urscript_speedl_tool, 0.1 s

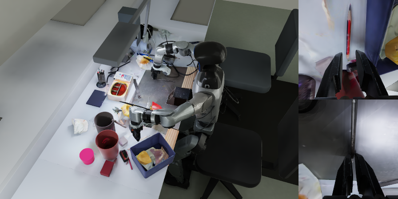R 32 1113 1146, -13 99 2, -23 -1 -97, 4. L -68 1070 657, 1 97 -25, 39 -24 -89, 18. Camera 1125, 0 76 65, 100 0 0

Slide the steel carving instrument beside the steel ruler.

speedl(in_tool([-0.025, 0.006, 0.001, 0.05, 0.00, 0.15]), a=5) # right
rq_move(255) # right
speedl(in_tool([0.000, 0.000, 0.000, 0.00, 0.00, 0.00]), a=5) # left
rq_move(203) # left
